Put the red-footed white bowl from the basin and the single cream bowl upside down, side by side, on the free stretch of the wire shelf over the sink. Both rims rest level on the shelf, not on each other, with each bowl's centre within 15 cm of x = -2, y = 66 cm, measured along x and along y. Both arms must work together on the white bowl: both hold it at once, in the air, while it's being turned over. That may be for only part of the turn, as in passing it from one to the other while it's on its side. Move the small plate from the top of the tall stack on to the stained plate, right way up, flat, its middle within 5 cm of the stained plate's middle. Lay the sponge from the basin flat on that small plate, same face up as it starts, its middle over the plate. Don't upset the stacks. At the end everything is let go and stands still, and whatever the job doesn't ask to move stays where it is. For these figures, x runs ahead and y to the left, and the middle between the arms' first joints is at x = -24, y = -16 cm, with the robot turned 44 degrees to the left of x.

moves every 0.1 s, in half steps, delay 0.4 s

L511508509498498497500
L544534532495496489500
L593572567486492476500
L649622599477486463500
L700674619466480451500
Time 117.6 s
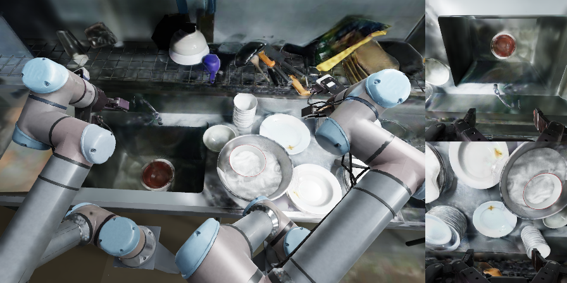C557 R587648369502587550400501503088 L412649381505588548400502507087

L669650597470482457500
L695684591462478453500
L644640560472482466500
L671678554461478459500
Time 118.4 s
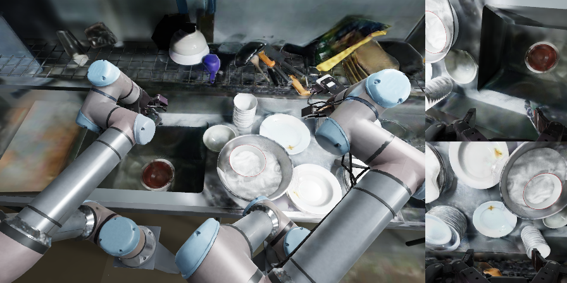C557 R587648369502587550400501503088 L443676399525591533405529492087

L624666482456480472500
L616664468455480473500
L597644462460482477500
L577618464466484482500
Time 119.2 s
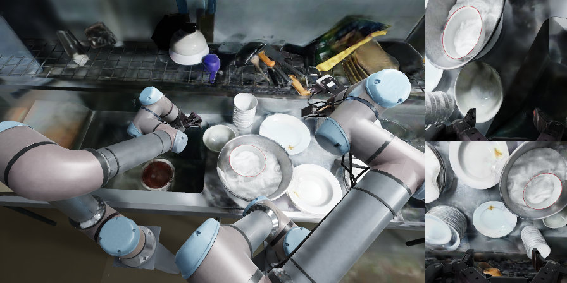C557 R587648369502587550400501503088 L479719400547588506420546461087

L505506497
L503504498
hold
hold
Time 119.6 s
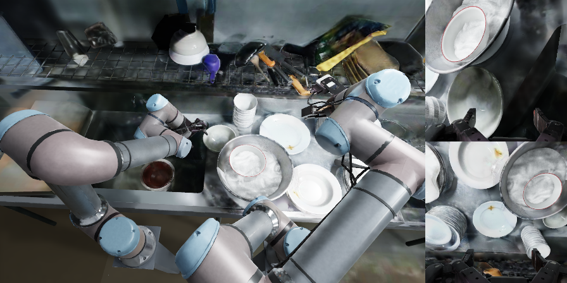C557 R587648369502587550400501503088 L484727398551586501423545455087

hold
L506512498498500501460
L512520499498500501460
L517530500500500500460
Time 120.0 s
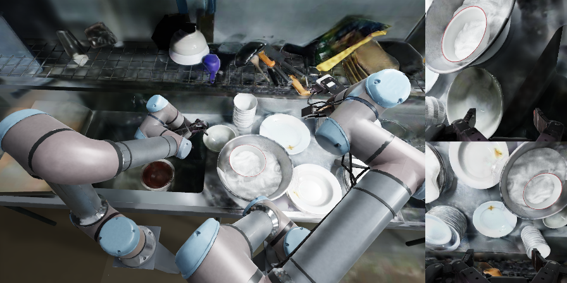C557 R587648369502587550400501503088 L484728398551586501424546454087

L522536500
L522538500500500500460
L524540500500500500467
L524540500500500500481
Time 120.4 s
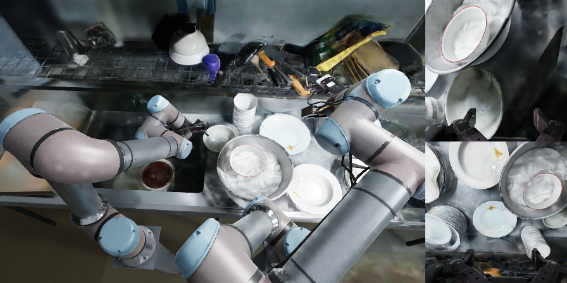C557 R587648369502587550400501503088 L485729397551586500424545454084

L524540500500500500485
L522540500500500500489
L522538500
L516528499
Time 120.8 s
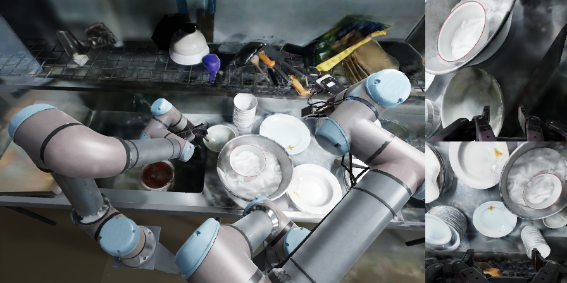C557 R587648369502587550400501503088 L487733397551586500424546454045

L510520500
L506512501501500502467
L503506501501500502466
L501504502501500502466
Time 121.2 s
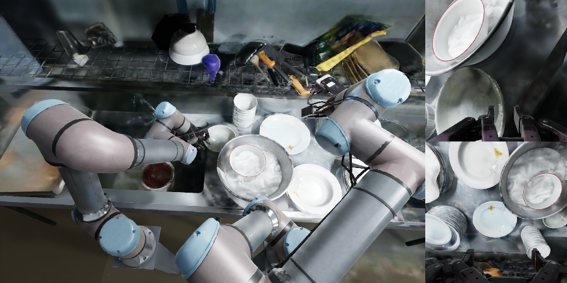C557 R587648369502587550400501503088 L490738397551586500424546454033

hold
L500502500500500500473
L500500500500500500488
L491492504500500500492
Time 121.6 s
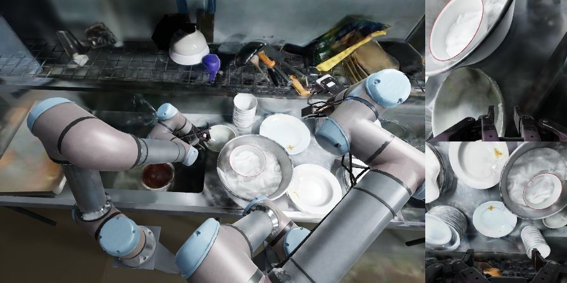C557 R587648369502587550400501503088 L491739397551586501424545454029

L482486505500500500492
L480484506500500500492
L475476510
L473470514
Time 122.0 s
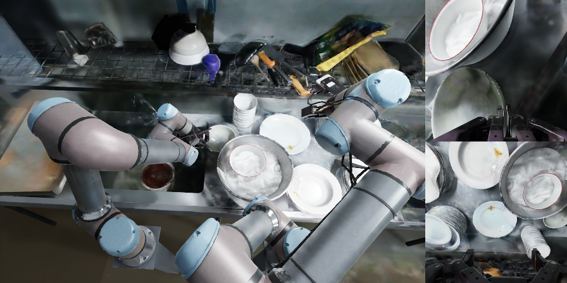C557 R587648369502587550400501503088 L491740397551586501424545454008

L476472512
L475470513
L472468512
L476472512
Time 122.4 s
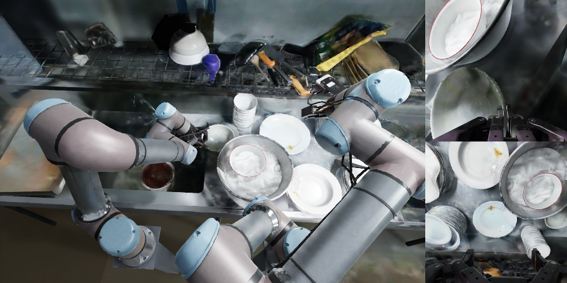C557 R587648369502587550400501503088 L489739398551586500424545454008

L472470512
L470470513
L475472513
L472470512
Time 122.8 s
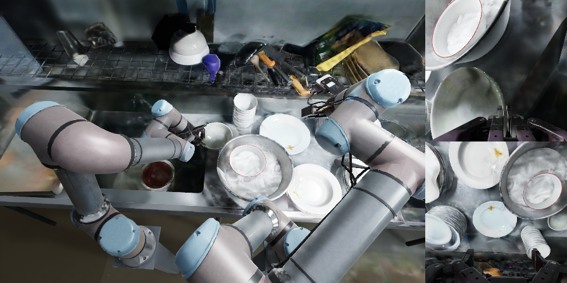C557 R587648369502587550400501503088 L486736399551586500424545454008

L472468512
L476472512
L475470513
L472470512
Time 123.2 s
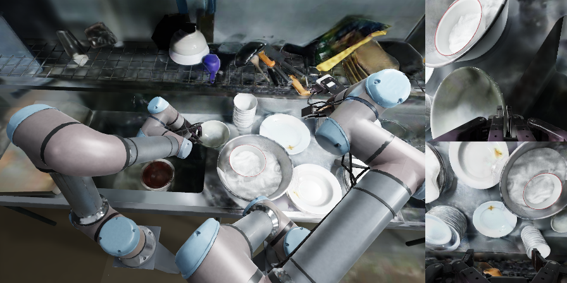C557 R587648369502587550400501503088 L483733400551586500424545454008

L478474510
L484480509
L492486506
L495490503
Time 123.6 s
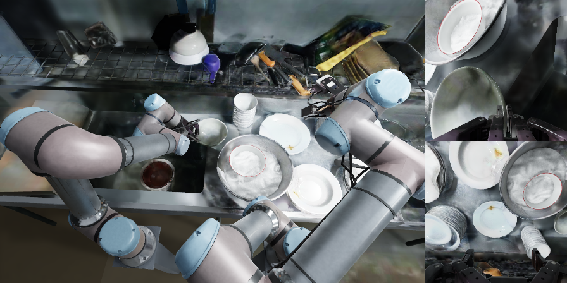C557 R587648369502587550400501503088 L479730401551586500424545454008

L498492504
L499494503
L499494503
L499494503
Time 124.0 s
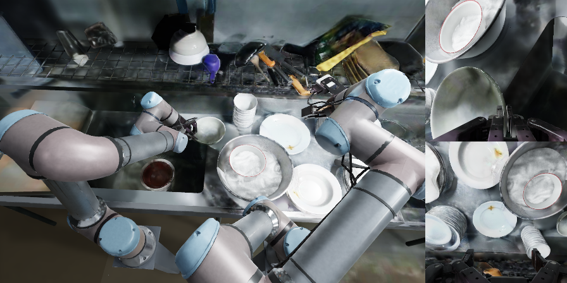C557 R587648369502587550400501503088 L477728402551586500424545454008

L499494503
L499494503
L499494503
L499496503
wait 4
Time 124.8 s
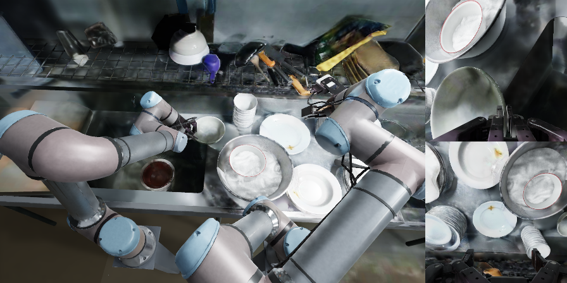C557 R587648369502587550400501503088 L477727402551586501424545454008

hold
L499502498499500503492
L489500495500498507492
L475500493503496515492
L460496489506494523492
L441494485508490533492
L421490482512486542492
L400484479515484550492
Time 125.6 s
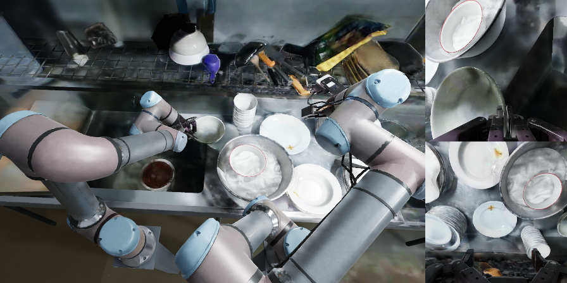C557 R587648369502587550400501503088 L477727402550587501423545454008

L379474477520482557492
L360464478525480563492
L345450476531478566492
L331436478535478568492
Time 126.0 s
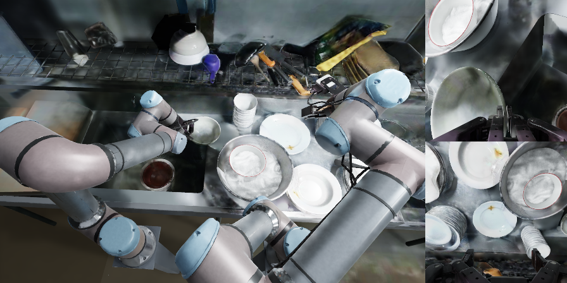C557 R587648369502587550400501503088 L470726401539592506420537452008

L322422482541478569492
L317408486546478570492
L317394489551478569492
L321382491554480567492
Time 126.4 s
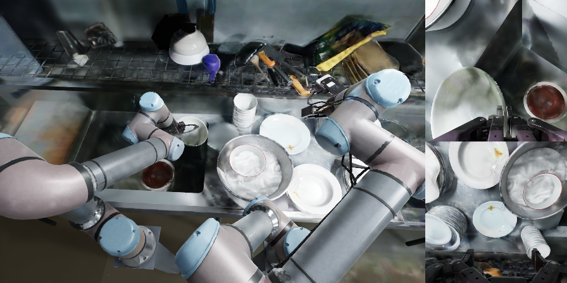C557 R587648369502587550400501503088 L454722398514598517417521448008

L329372492556482563492
L340366494557486561492
L356364496558488555492
L373368496556490549492
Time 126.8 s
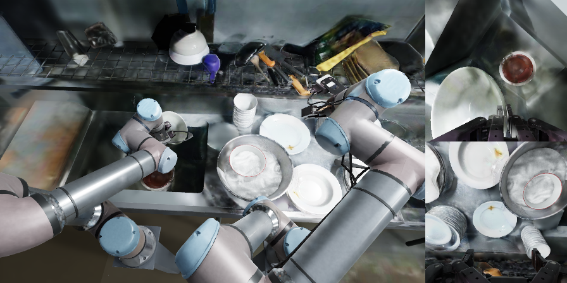C557 R587648369502587550400501503088 L433712396483592534418506443008

L390374496552494544492
L410384497548496537492
L427400497542498532492
L444418497534498525492
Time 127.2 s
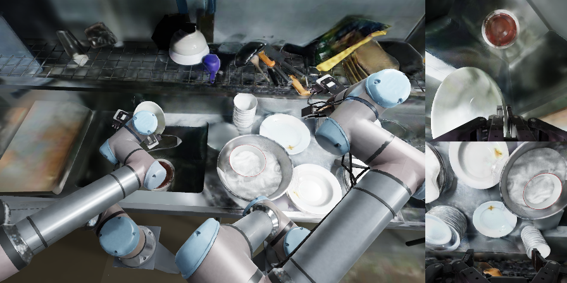C557 R587648369502587550400501503088 L413696396459575552421500438008

L462442497525498519492
L476462497516500513492
L487480499510500508492
L494490499505500504492
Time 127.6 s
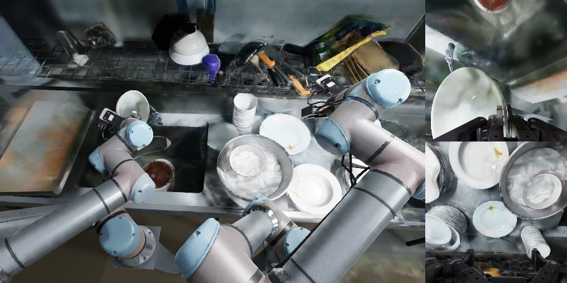C557 R587648369502587550400501503088 L401682395447555564423500436008

L497496499
hold
hold
L497498502501500502492
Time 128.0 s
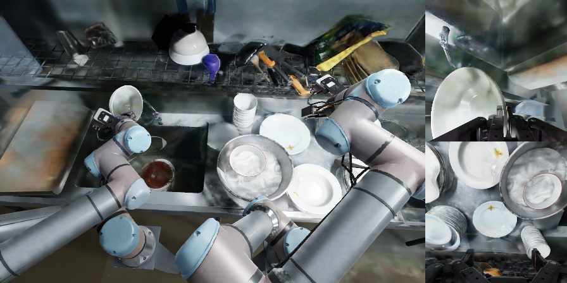C557 R587648369502587550400501503088 L398676395444546568423501436008

L490490507505496507492
L477478516506492513492
L462464526512486521492
L449448535518482529492
L436432544522478536492
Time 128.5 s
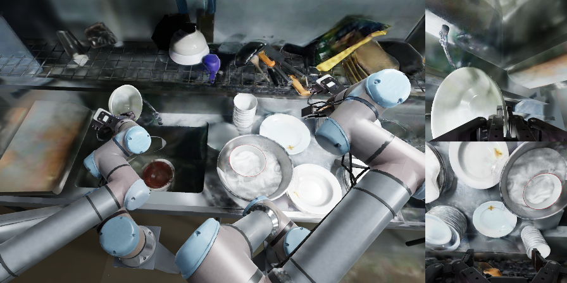C557 R587648369502587550400501503088 L397676395443545569423501436008

L426418551526474545492
L420406556529470553492
L416398558531468562492
L416392561532468568492
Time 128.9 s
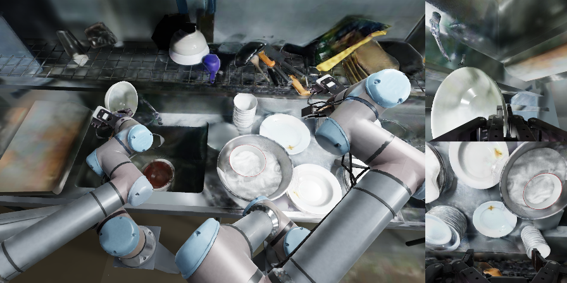C557 R587648369502587550400501503088 L393672398437538568426498432008

L421392562531468573492
L427396563530470579492
L437402563528472583492
L446414562524474588492
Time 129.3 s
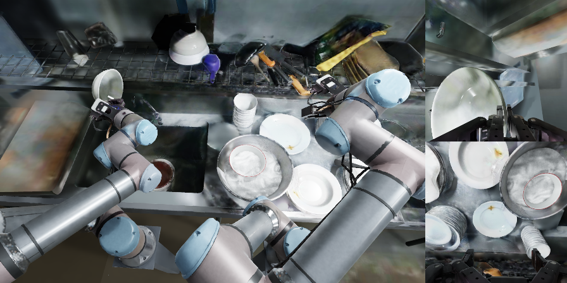C557 R587648369502587550400501503088 L384661404423515562436492423008

L457430564521476590492
L467450564517480591492
L476472568511482590492
L484496567507486588492
